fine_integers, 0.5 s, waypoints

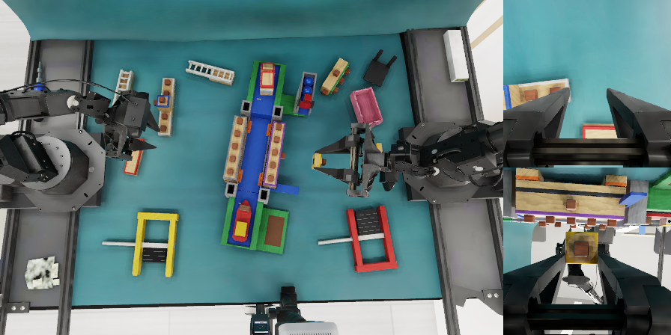R -9 -151 119, 13 87 -48, -99 13 -4, 30. L 67 239 73, -7 -49 -87, -99 17 -1, 38. Camera -164 7 800, 21 0 -98, -2 -100 0
-922,-15085,11915,-14508,16253,8242,3036,6706,23901,7342,17464,-20722,4793,3755

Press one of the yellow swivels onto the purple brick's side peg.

1416,-10685,6685,-14054,16978,8144,1570,6705,23877,7343,17449,-20719,4802,3692
